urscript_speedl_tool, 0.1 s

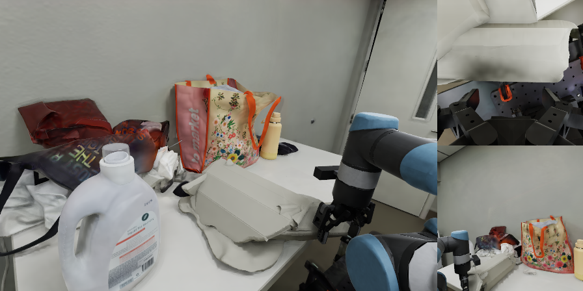R 319 360 432, 0 100 1, 97 0 26, 85. Camera 446, 3 32 95, 100 -8 0

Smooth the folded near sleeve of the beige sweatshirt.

speedl(in_tool([0.040, -0.006, 0.020, 0.04, 0.18, -0.38]), a=5)
rq_move(1)
